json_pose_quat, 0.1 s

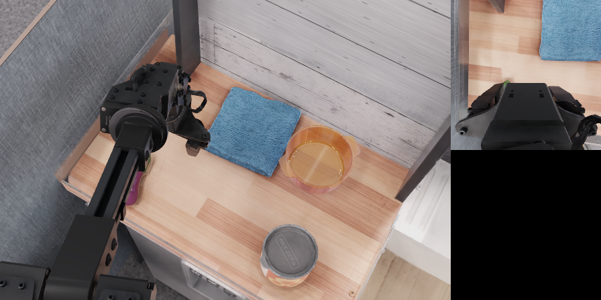R 284 129 93, 9 7 -99, 13 -99 -6, 52. Camera 59 -86 764, 33 20 -92, 52 -85 0
{"arm": {"position": [0.284, 0.129, 0.093], "rotation": [0.031, -0.996, -0.064, -0.049], "gripper": 0.052}}

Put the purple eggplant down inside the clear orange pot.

{"arm": {"position": [0.247, 0.161, 0.065], "rotation": [0.012, -0.996, -0.084, -0.015]}}
